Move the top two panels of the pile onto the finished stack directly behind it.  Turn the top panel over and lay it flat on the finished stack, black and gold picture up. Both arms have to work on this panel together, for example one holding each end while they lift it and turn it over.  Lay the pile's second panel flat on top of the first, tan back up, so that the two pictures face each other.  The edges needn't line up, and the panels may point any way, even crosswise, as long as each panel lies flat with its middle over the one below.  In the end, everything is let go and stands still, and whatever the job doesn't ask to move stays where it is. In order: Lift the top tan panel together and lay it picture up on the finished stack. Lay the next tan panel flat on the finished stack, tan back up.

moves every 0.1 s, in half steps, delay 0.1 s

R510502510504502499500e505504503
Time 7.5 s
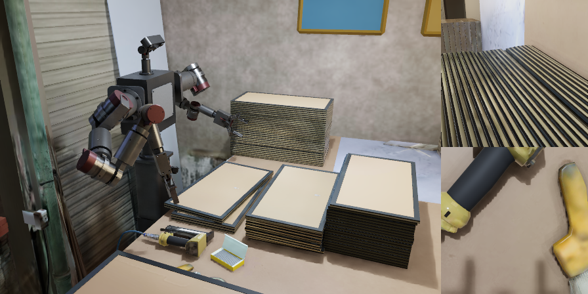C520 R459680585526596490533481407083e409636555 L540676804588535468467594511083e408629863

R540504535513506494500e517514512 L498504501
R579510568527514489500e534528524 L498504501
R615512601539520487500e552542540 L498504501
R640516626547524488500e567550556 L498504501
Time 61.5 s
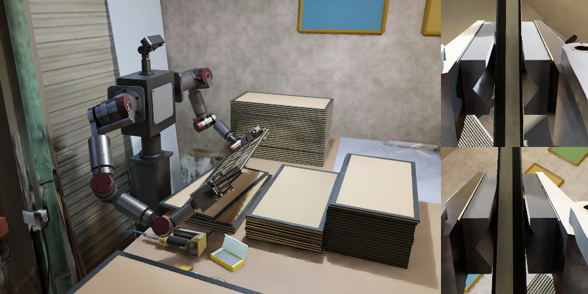C520 R521652603578450538560578480012e397664578 L560655735529456415440422520011e484671843

R523510497503502508490 L523508494501498507490
R525512496503502508490 L525510493499498508490
R525512496503500508490 L525510493500496510490
R525512496503500508490 L525508493502496509490
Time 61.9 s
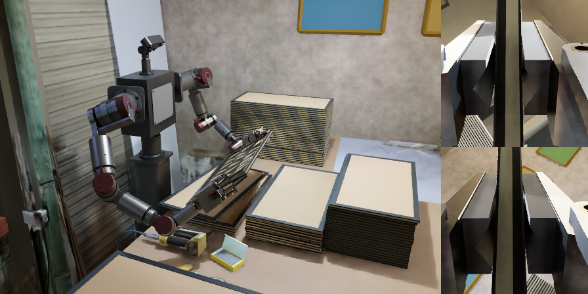C520 R526655602581453536555581482012e398665579 L565657733533459415445418518011e485671841

R523512494505502509490 L525508493502498509490
R525512496505502509490 L525510493502498509490
R525512496503500508490 L525510493501498507490
R522510495502500506490 L523510494501498507490
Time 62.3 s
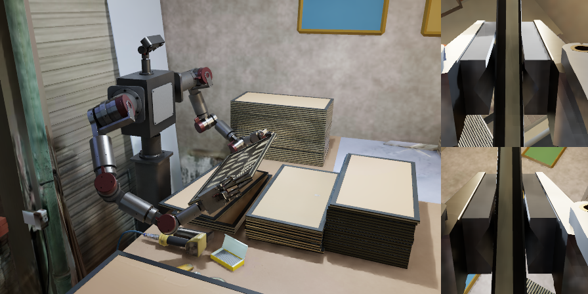C520 R531658601584458533549585483012e400664579 L570660732538463415451414516011e486671840

R522510495503500508490 L524508491501498507490
R523514494505500509490 L524508491501496507490
R523514494503502508490e510504510 L525510493502496509490
R525514496503502508490e510504510 L525512493502498509490
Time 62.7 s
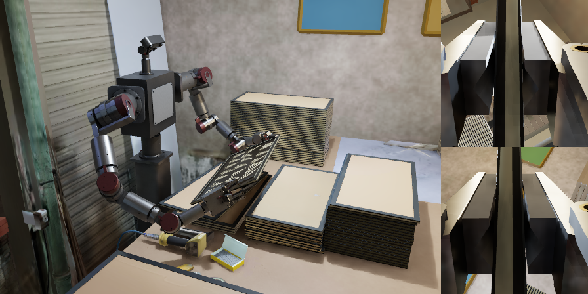C520 R536661599587462532544589485012e402664578 L575663731542466416456411514011e487671838

R523516497503500508490 L524510491501498507490
R523514494503500508490 L525510493501496507490
R523512494503502508490 L525510493502496509490
R522512495503502508490 L522508493502498509490
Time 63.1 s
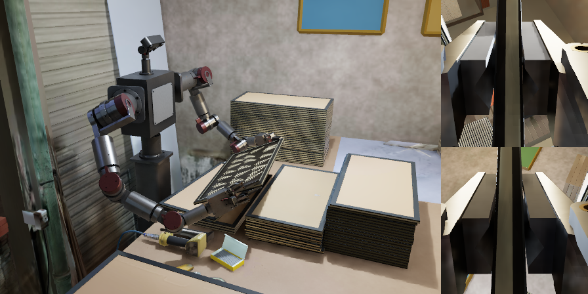C520 R541664598589467530538591487012e405664579 L580666729545470416462408512011e489671836

R520514497503500508490 L522508493501498507490
R522514495503500508490 L524510491501498507490
R525514496503500508490 L524512491502496509490
R525514496503500508490 L524510491502496509490
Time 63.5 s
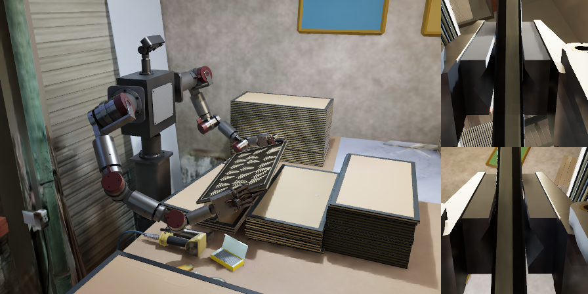C520 R545668597591471529533594489012e407664579 L585668728549474417468406510011e491670835

R523514494503502508490 L522510493502498509490
R522514495503502508490 L524510491502498506490
R522514495503500508490 L524510491502496506490
R522512495503500508490 L522510493501496507490
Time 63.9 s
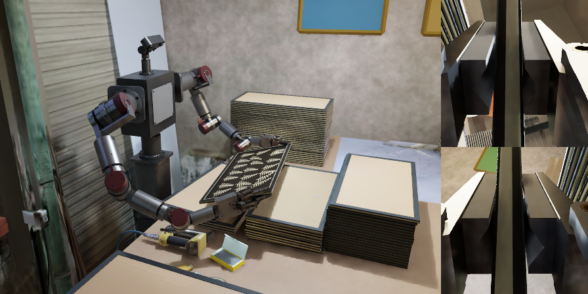C520 R550671595593476527527596491012e410663579 L590671726552479417473404508011e492670833

R522514495503500508490 L522510493502498509490
R522516495503500508490 L522510493503498508490
R523514494503500508490 L522510493503496508490
R522514495503500508490 L524512491502496509490
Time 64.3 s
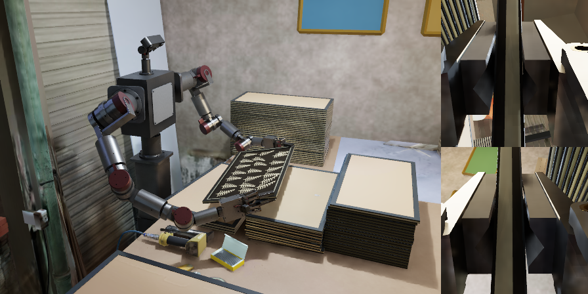C520 R554675594595481526521598494012e413662579 L595674725555484418479402506011e494670831

R522514495503502508490 L523512490501496507490
R522516495503502508490 L524510491502496506490
R522516495503500508490 L522512493503498508490
R522512495503500508490 L519510492503498508490
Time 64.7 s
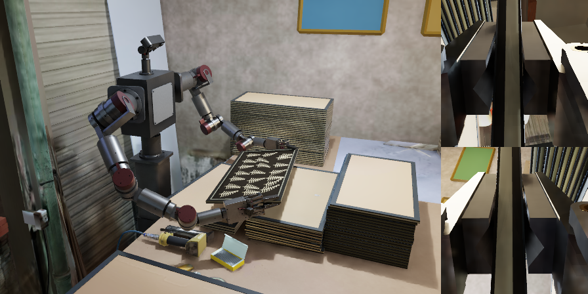C520 R559679592596486525515599496012e416661579 L599677724558489419485401503011e495669828

R522514495503500508490 L521508491501496507490
R522514495503500508490 L522510493502496506490
R523514497503500508490 L522512493503496508490
R523516497503500508490 L523512490503496508490
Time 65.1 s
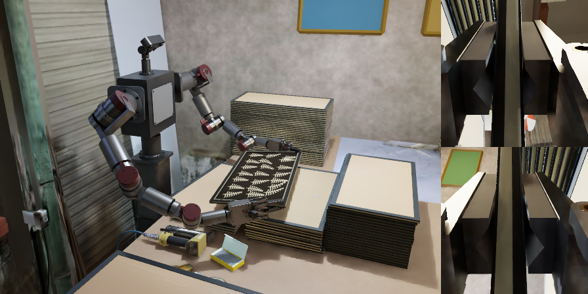C520 R563683591597492524509600498012e421660580 L604681722561494421491400501011e497668826

R522516495503500508490 L523512490503498508490
R523514497503500508490 L521510491503498508490
R523514497503500508490 L522510493503496508490
R519512498502500506490 L519508492502496506490
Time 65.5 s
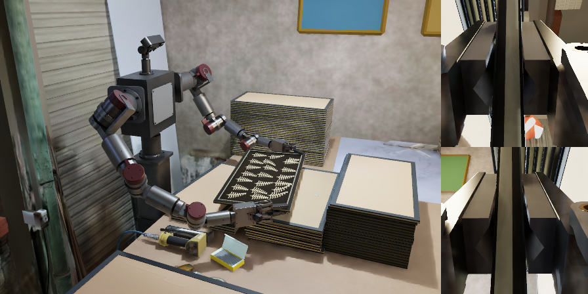C520 R567687589597497524503600501012e425658580 L608684721563500422498400498011e500667824

R519512498502500506490 L519508492502498506490
R520516497503500508490 L521512491503496508490
R523516497503500508490 L524512491503496508490e510494480
R523514497503500508490 L521510491503496508490
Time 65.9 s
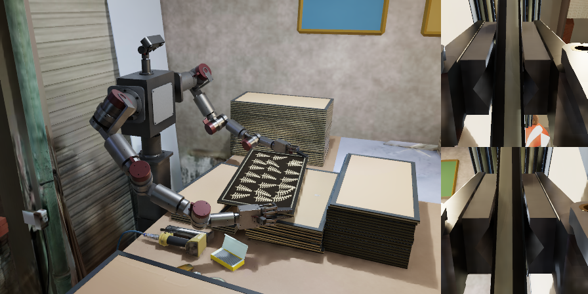C520 R571691588597502523497600503012e430657582 L612687720565505424504400496011e502666821

R523514500503500508490 L521510491503496508490
R522514498503500508490 L523512490503496508490
R523516500503500508490 L523512490503498508490
R518510501502500506490 L517506492502498506490
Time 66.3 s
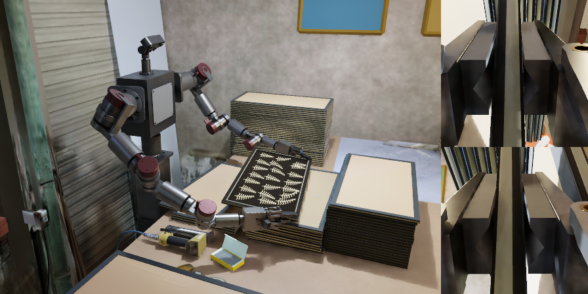C520 R575695586597508522491599506012e436654585 L617690718566511426510401493011e504665817

R512500506501500502514 L509500495
R505498503500500500513 L503496498
R501498504500498500511
R500496503
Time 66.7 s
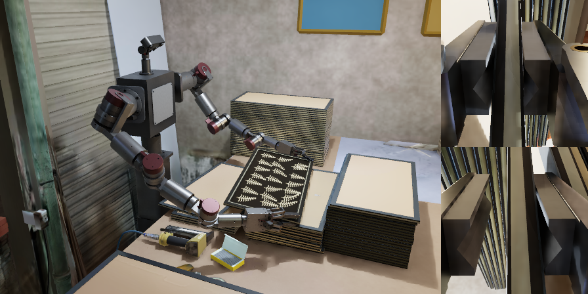C520 R577696586597510522489599506022e440653587 L618691717567513427511401492011e506664816

hold
hold
hold
R497500492 L504502512
